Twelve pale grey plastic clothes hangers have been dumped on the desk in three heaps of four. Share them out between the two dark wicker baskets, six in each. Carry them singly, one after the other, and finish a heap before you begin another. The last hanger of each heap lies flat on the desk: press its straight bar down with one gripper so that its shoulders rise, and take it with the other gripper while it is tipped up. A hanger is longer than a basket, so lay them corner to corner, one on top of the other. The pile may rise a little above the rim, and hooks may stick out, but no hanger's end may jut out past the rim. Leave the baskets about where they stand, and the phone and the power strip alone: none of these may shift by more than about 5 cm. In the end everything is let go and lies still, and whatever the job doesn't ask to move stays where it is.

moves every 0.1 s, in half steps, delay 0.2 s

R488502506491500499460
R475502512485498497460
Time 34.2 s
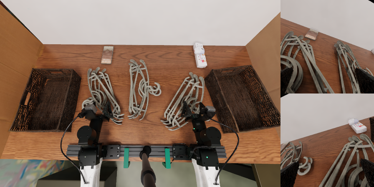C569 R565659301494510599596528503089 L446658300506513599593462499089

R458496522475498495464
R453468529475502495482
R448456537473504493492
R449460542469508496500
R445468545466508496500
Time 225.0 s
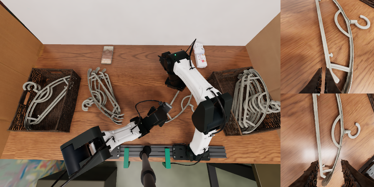C569 R551668320537593493579465449031 L532683295558563551573488433007

R513512499498500492500 L511488515504496498500
R513512499498502492500 L510486514505496496500
R513510499498502492500 L508490513504496498500
R513510499497500493500 L506492512
R512508501498500492500 L506492512
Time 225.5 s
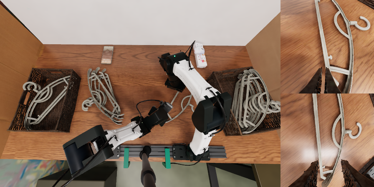C569 R551670319537592492579464450031 L533683296559563552573487433007

R510508502499502494500 L504492508
R509506501 L502496504
R506506499
R504504501
hold
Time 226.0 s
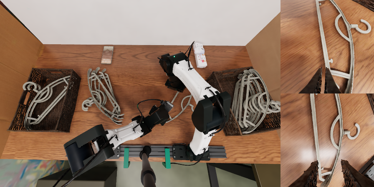C569 R553670319540591491578462450031 L534682297558562553574488433007

hold
hold
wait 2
L518498510494500501500
L534498518489500505500
L548502529485500507500
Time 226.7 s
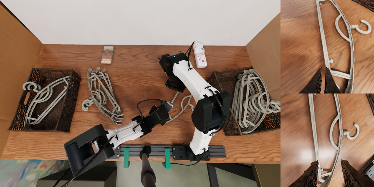C569 R553671319540591491577461449031 L535682297558562553574488434007

L550506530484500509500
L547510527484500506500
L530508516488500504500
L519516511490502500500
L510524507492502502500
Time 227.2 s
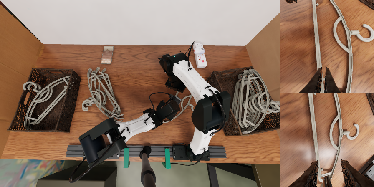C569 R553671319540591491577461449031 L544682303553569549576488436007

L508528506491502503500
L508524503493500503500
L505514503
L499514502
L494516501
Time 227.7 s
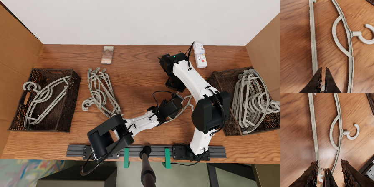C569 R553671319540591491577461449031 L547686304552571547576487436007

L493520503
L489524502
L486524500493502503500
L485524497495502504500
L485522494495504504500
